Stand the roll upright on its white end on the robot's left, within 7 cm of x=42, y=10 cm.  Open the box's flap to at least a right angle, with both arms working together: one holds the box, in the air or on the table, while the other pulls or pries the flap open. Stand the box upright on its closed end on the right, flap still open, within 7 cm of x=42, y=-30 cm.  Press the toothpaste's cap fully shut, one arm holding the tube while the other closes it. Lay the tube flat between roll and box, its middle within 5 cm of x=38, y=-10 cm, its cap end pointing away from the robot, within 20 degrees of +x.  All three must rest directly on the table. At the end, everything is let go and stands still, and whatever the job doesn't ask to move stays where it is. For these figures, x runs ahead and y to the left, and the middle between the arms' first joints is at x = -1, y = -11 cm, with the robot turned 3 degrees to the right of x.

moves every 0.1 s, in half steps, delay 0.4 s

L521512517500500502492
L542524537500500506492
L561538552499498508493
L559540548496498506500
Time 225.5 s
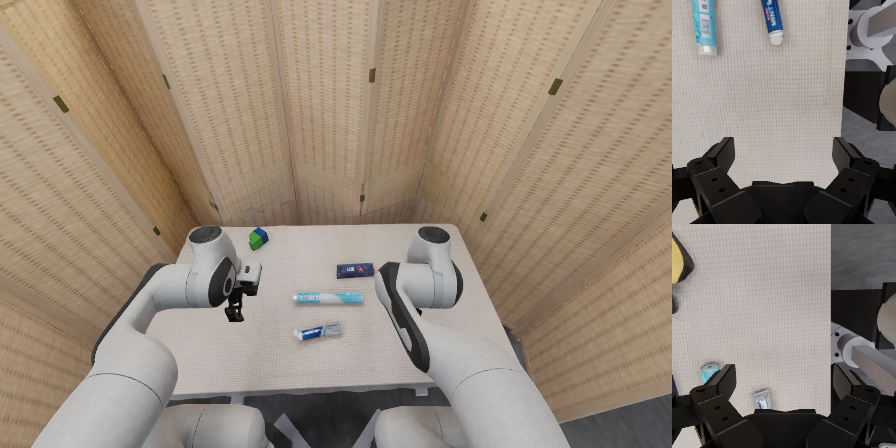C547 R550705349498600495498495400085e550617234 L425703349500600499502499400085e425618232

L567544552494498506500
L570544559494498504500
L578546565496496506500
L567538554494496504500
L569540555494498504500
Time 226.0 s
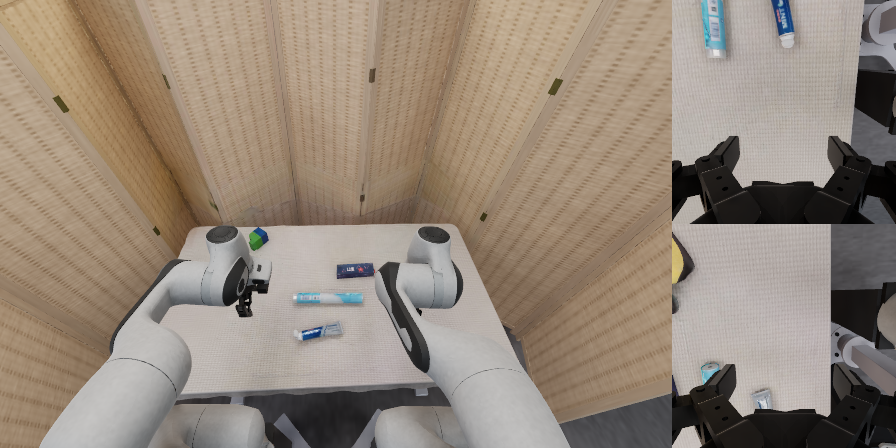C547 R550705349498600495498495400085e550617234 L430706355496600501502501400077e426616237

L568542557494498506500
L572544563495496508500
L561538552495498508500
L560542556497498508500
L560544560497498510500
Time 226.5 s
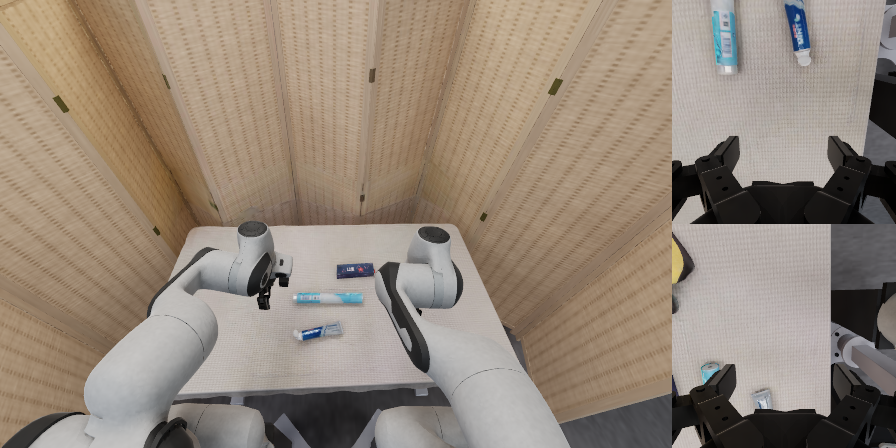C547 R550705349498600495498495400085e550617234 L441712364492600500503500400077e428611251

L566546564497498510500
L557540554497498510500
L560544558497498508500
L562546560497498510500
L568548567497498510500
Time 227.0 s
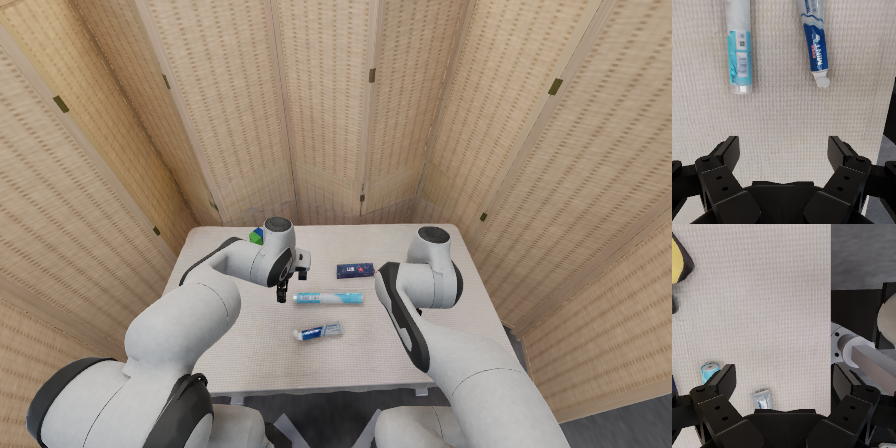C547 R550705349498600495498495400085e550617234 L452718373489599500504500400077e430609266

L559542554497498508500
L562544556497498508500
L562546558497498510500
L568548565497498512500
L559542552497498510500
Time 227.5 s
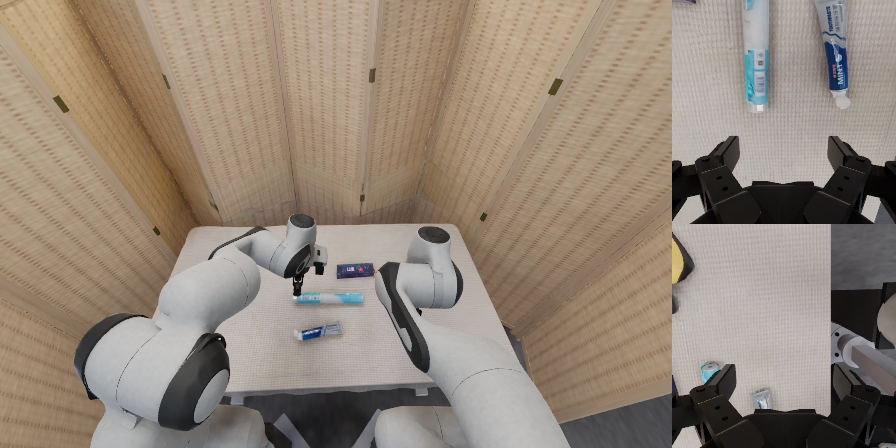C547 R550705349498600495498495400085e550617234 L460723381484599499504500400077e432610280

L561544554495498510500
L560544556495498512500
L564546562495498514500
L555540552497498512500
L559544554497496512500
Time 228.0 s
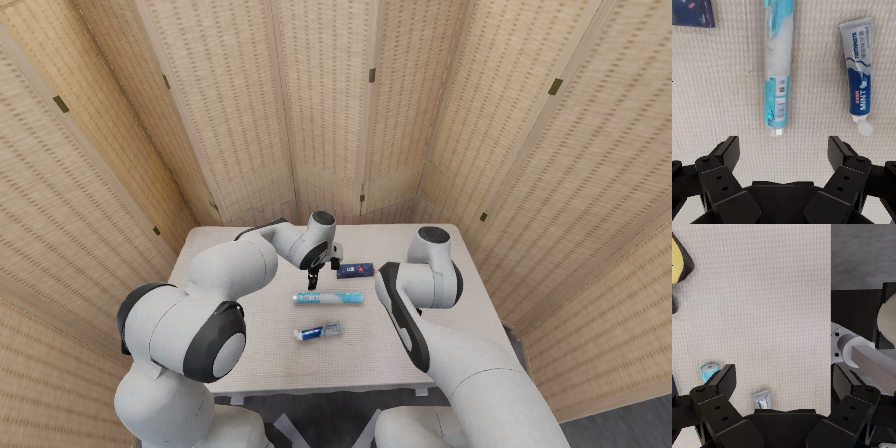C547 R550705349498600495498495400085e550617234 L472730391481598500504501400077e435615297

L558546556497496512500
L562546562497496514500
L552540556497498512500
L554544558499498514500
L556546562499496514500
